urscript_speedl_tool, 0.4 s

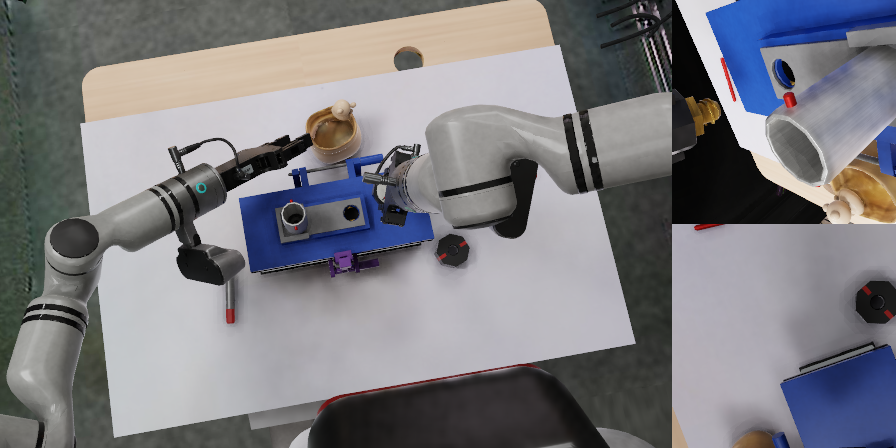R 69 787 187, -11 97 20, -17 18 -97, 42. L -61 828 261, 68 50 54, -68 71 18, 40. Camera 984, 0 98 18, 100 0 0

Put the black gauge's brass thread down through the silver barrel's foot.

speedl(in_tool([-0.053, 0.024, 0.005, -0.28, 0.09, -1.48]), a=5) # right
rq_move(255) # right
speedl(in_tool([0.000, 0.000, 0.000, 0.00, 0.00, 0.00]), a=5) # left
rq_move(101) # left
